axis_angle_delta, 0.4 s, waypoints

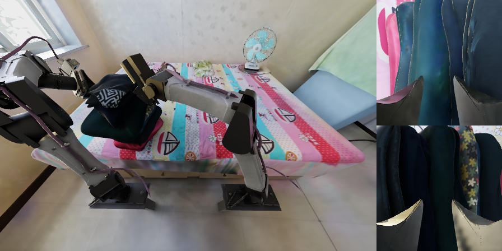R 357 205 283, 82 34 -46, -12 -68 -72, 39. L 395 445 273, 72 -44 -53, -9 -82 56, 40. Camera -86 -9 567, 67 1 -75, 1 -100 0

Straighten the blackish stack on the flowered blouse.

right position: -4.9 -5.8 2.4; rotation: -0.75 0.30 0.58 2.6; gripper: 4.0
left position: -2.1 6.8 4.0; rotation: 0.20 -0.15 0.97 16.8; gripper: 4.0
